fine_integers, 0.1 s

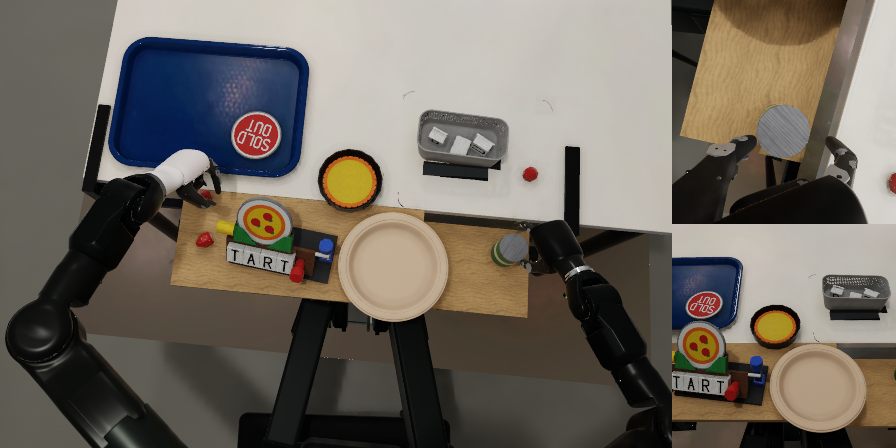R 481 -295 36, 5 29 -96, 96 26 13, 66, tips -1 87 185, 1 164 181, -8 100 123, -30 101 120, -51 110 120. L 498 314 136, -27 -48 -83, 96 -8 -27, 21, tips 12 111 183, 12 148 184, 14 106 127, 37 110 123, 59 116 121. Camera 226 54 1233, 22 2 -98, 9 -100 0
48147,-29542,3576,-17892,-23896,-3991,6553,-77,8697,18549,81,16363,18055,-794,10034,12344,-2976,10089,12009,-5129,11000,11997,49850,31360,13602,20317,20169,-8357,2131,1183,11103,18292,1167,14793,18430,1441,10573,12709,3684,11023,12310,5890,11597,12074

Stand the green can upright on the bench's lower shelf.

47168,-29636,1439,-17804,-23958,-3802,7100,-76,8749,18540,78,16298,18065,-794,10034,12344,-2974,10089,11999,-5129,11000,11997,49829,31338,13589,20319,20163,-8369,2500,1181,11134,18281,1164,14757,18423,1441,10573,12709,3682,11023,12303,5889,11597,12070
